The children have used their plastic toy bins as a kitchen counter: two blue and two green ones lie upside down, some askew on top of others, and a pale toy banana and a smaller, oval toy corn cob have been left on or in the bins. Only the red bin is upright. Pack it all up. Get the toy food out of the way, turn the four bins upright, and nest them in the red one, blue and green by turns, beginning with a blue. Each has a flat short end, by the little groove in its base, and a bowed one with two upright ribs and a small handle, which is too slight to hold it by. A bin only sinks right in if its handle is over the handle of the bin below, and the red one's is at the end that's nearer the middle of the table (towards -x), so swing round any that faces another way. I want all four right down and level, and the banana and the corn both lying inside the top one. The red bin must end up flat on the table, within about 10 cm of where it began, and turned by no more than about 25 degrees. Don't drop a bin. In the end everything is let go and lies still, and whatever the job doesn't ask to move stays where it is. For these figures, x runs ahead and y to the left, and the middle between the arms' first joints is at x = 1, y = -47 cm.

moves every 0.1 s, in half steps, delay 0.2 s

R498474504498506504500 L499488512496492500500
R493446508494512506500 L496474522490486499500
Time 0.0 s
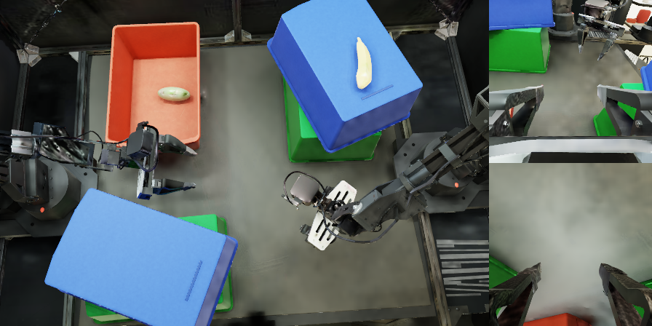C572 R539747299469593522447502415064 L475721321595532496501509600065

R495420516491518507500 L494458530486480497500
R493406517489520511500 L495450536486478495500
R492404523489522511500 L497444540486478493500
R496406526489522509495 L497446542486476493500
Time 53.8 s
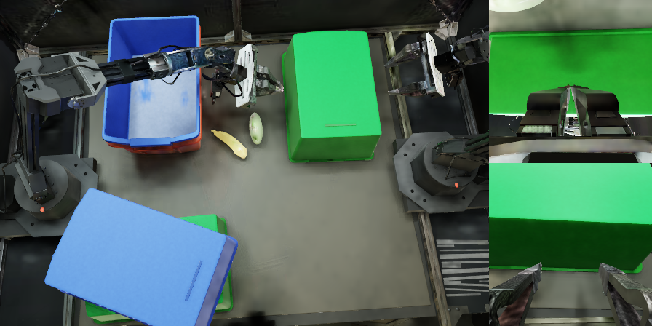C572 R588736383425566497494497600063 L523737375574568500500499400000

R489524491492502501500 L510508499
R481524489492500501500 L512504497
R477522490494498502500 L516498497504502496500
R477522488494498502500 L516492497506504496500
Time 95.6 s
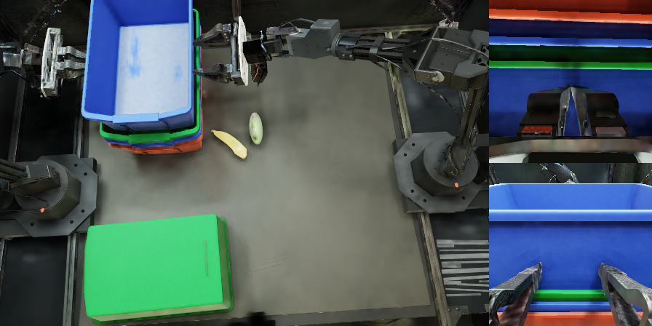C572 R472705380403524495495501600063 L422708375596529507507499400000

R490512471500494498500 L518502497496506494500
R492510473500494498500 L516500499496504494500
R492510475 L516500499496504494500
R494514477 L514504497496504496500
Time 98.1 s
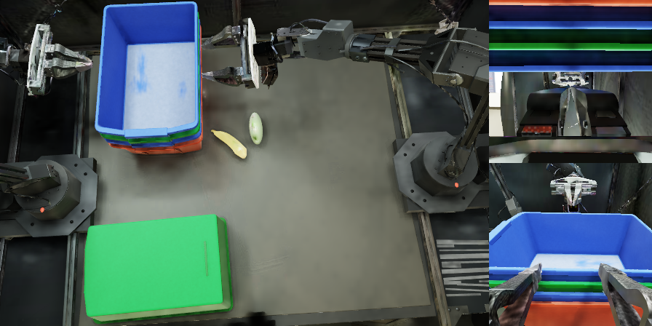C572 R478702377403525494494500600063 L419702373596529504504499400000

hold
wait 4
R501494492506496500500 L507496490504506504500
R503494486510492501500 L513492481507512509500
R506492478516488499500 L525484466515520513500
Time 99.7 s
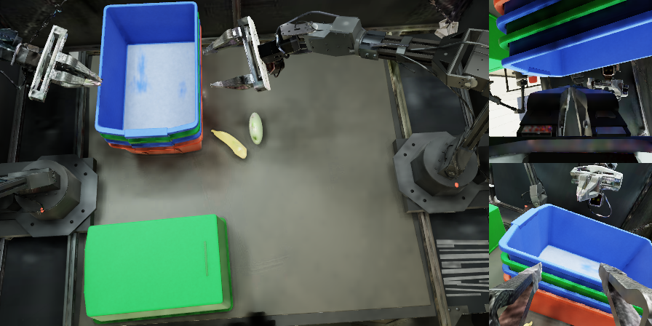C572 R482697367407532481472471591063 L429695354584551483469520407000

R515520439535474491500 L530500424526538522500
R513522439537474493500 L526502424527538520500
R513526437537472493500 L522504425529538518500
R511526435537472493500 L520510425529538516500
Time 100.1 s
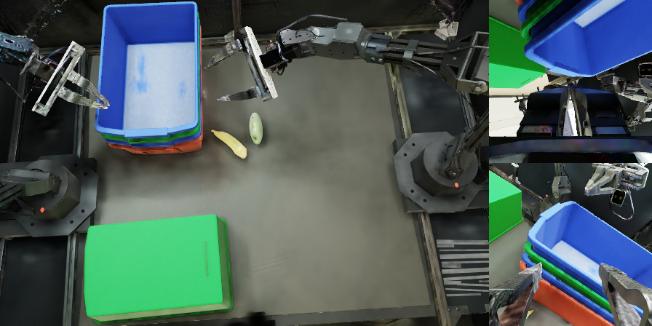C572 R484698358412540475458454578063 L433695340572564473446527420000

R513528435537472493500 L518512427529540514500
R511530435539472493495 L513514431529540512500
R509530432539472493495 L511516433529540512500
R509530434538472495500 L507518438529538508500
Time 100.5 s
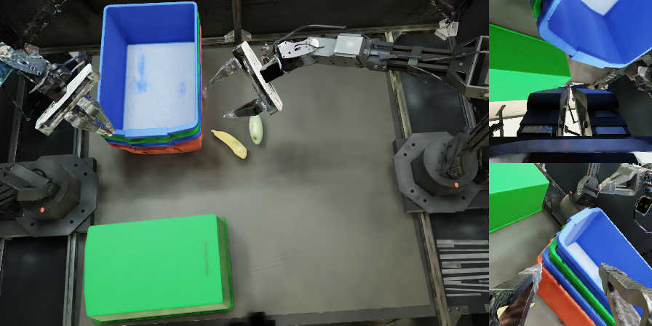C572 R486700348417548471445440559061 L436696327559575470427533440000

R509532434540470495500 L503522440530540506500
R509532434540470495500 L498524446530540506500
R509534434540470495500 L494530445528540506500
R509534438540470497500 L490532447528540506500
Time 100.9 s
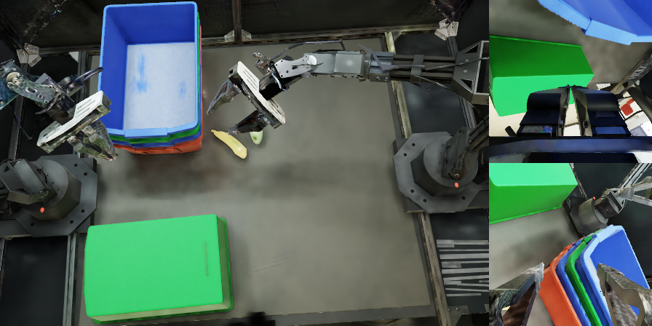C572 R487703337423556470436431534059 L436699316548583471414537464000

R509532438540468497500 L486536451526540506500
R511530441540468499500 L481536454526540506500
R510530443542468499500 L477536456526540504500
R510528443542468501495 L473536458526540504500
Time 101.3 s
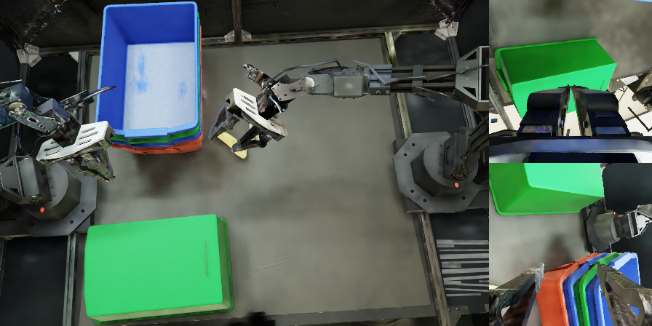C572 R489706328429563470432427509059 L435702308540587472409538488000

R512532443540468499495 L471536458524542506500
R514532443540468499500 L467534457524542506500
R516536445540468499500 L465534457524544506500
R518536443540468501500 L463534455524544504500
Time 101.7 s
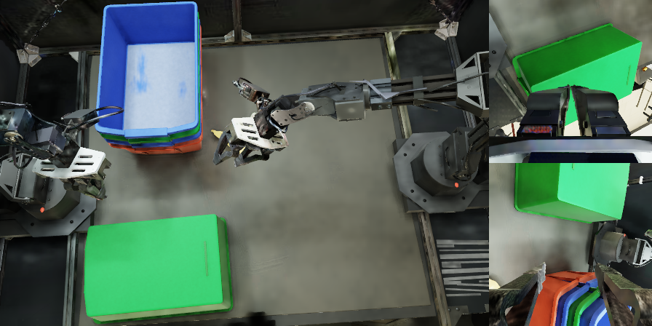C572 R491710318434570473433428480055 L430707300532592476408536514000

R520538441538468501500 L461534455524544504500
R520540441538466503500 L459534453524546502500
R522540442538466503500 L459532453524548500500
R520540443538464505500 L461536455524546498500
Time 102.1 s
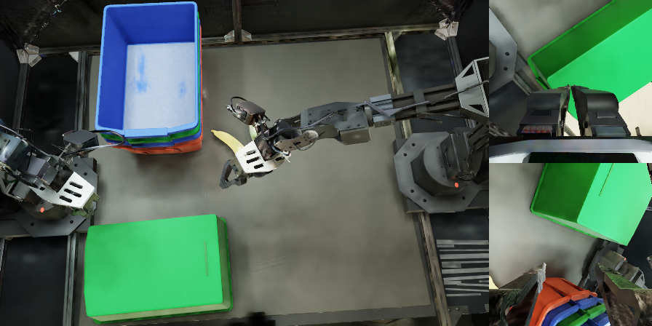C572 R494714309437575477440435452054 L423710292525595479414531541000

R523542440538464503500 L461538453524546498500
R520546441538464503500 L463542455527546494500
R518550441538464503500 L465542455527546490500
R515556439536464503500 L469544456525544488500
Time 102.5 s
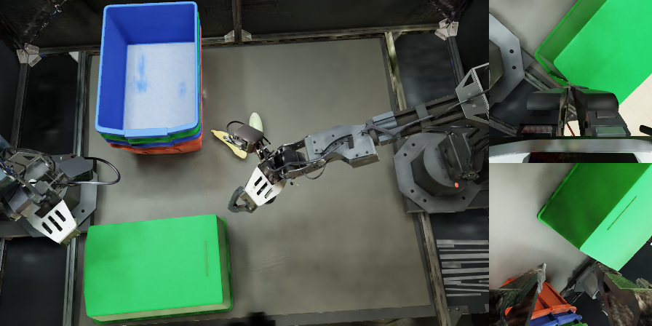C572 R498718299439577482457448426054 L415715282521597485430525567000

R513558439536464503500 L473546458525544484500
R509560440536464503500 L479552464527542482500
R504562442538462503500 L483554465528542478500
R498562442538464503500 L492558469528540476500
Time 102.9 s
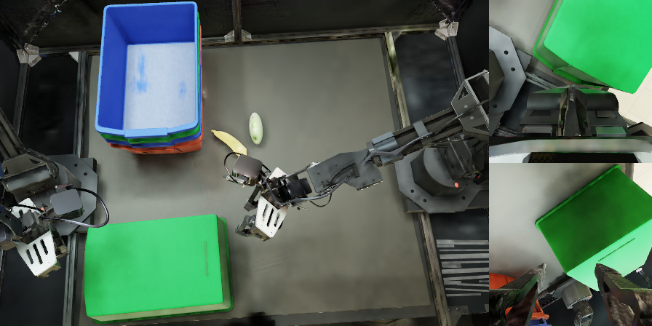C572 R499724289439578485475464410054 L409721275525597492451519585000

R492556443536466505500 L498560474528540476500
R491540459524476504500 L503542486521528482500
R491534461522478506500 L505538490519524483500
R489534465522480506500 L506540494517522483500
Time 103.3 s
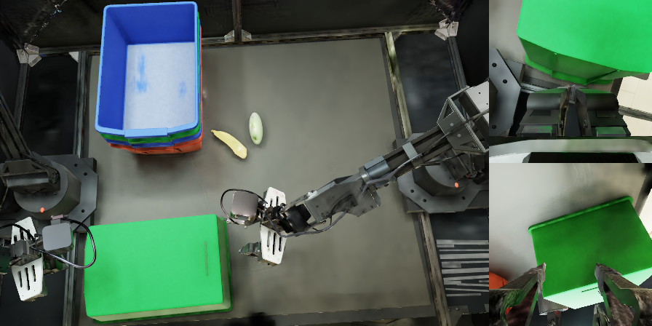C572 R500731282440579490491480402054 L408729270534594499469512594000

R489532461522478504500 L506540494517524485500
R495528465516482501500 L506530496513520487500
R490524473512488503500 L510522499513516489500
R488522477510490503500 L510518501511516491500
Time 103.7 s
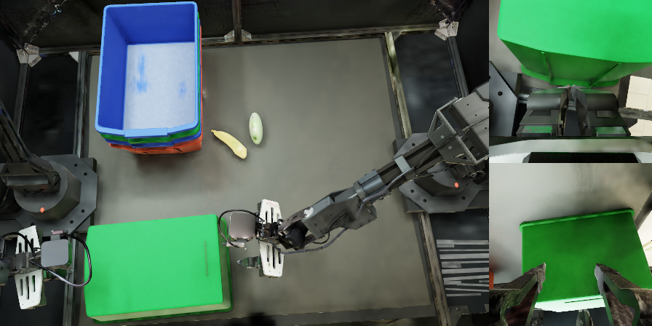C572 R498735278438578492502492400054 L409734268541591503480506598000

R490522477508490501500 L512516501509514493500
R492520479508490501500 L510516501509514493500
R492520479508490501500 L510516501509512493500
R492518477508490501500 L510514503509512493500
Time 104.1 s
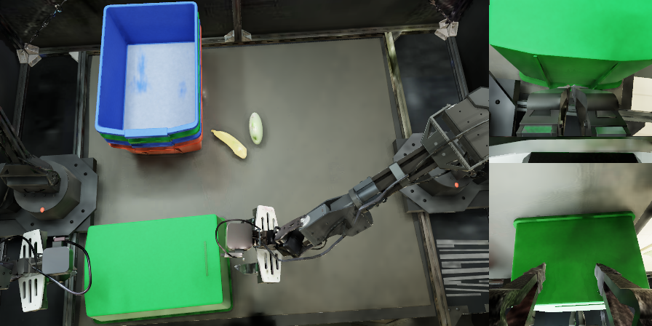C572 R496736276437577493506496400054 L410736268544590505484503599000

R492520479508490501500 L512514503508514495500
R495518482506492500500 L508510503506512494500
R497516486504494498500 L506508504504508496500
R499514486 L506506506504506496500
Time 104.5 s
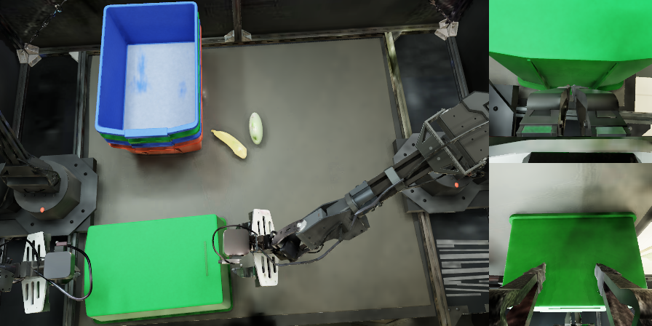C572 R495737275437577494508499400054 L411738267546589505488501599000

R501514486 L504506506504506496500
R503514488 L504506506504506496500
R501514488 L504506504504506496500
R501510490 L502504504
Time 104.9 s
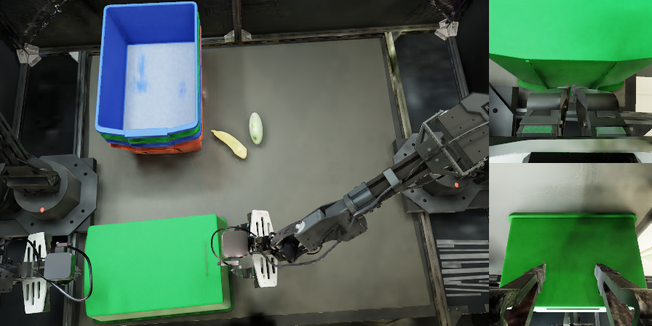C572 R494738274437577494509500400054 L412738267547588505489500599000

R500504494
R500502496
hold
hold
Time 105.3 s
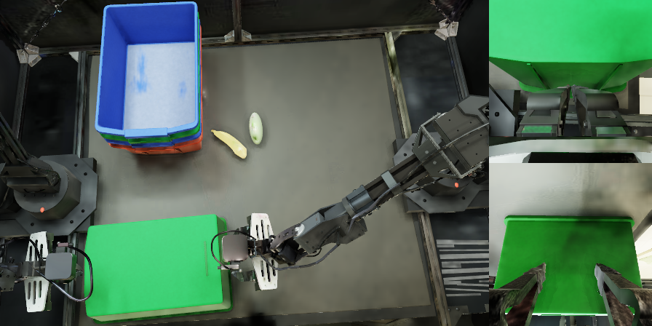C572 R494739273437578494511501401054 L412739268548588506490499599000

hold
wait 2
R490498499 L512500501
R482498499 L520500502
R484500503 L522500504
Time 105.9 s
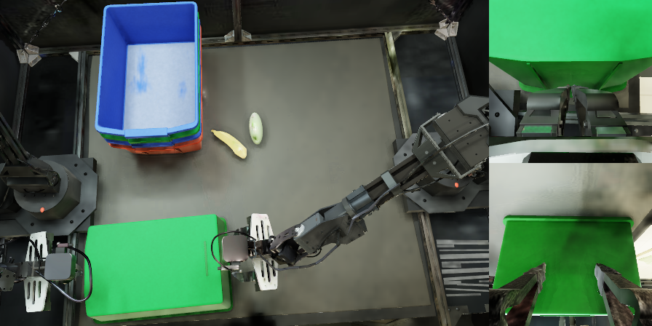C572 R494739273437578493511501401054 L412739267548588505492498600000

R488498505 L518500505
R489498507 L514498503
R489500511 L512500505
R489498511500504502500 L510498505
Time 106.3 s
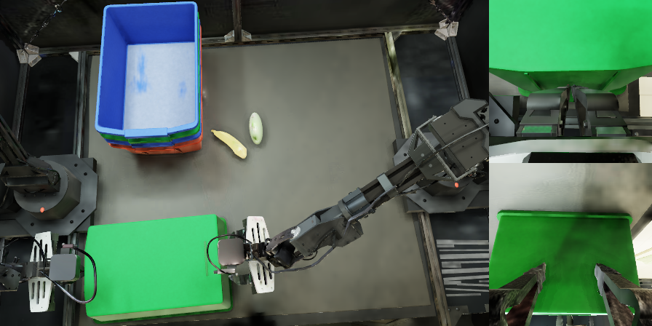C572 R492739271437577493512501401054 L415739268548588505492498600000

R489496515 L512498507500494498500
R502498528 L521498520
R513500541498504498500 L528498532
R530498554498506496500 L545498547500498500500
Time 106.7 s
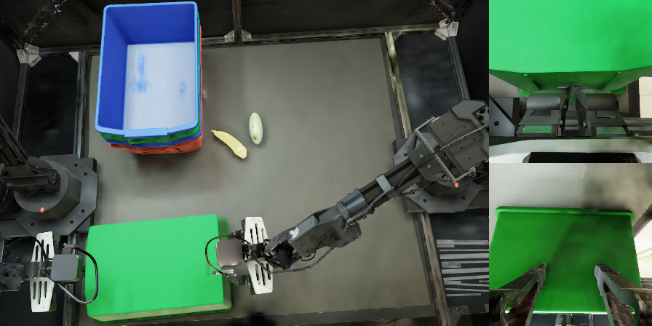C572 R492739271437577493512501401054 L415739268548588505493498600000

R541494563500506496500 L554498554
R553494562500508496500 L566498557498498498500
R562492559500510496500 L574498558498500498500
R545492544500508498500 L555496540
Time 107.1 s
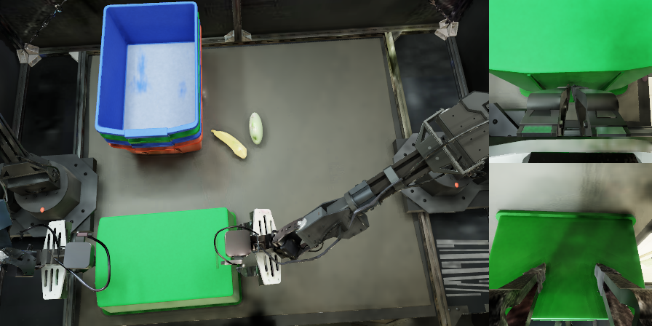C572 R498740277439579494512501401054 L421739274547588504495498600000

R547492538500508498500 L559496539498498498500
R558494534500510498500 L567496539498504496500
R548494528502508498500 L558496532
R552494522502508498500 L562496533496498498500
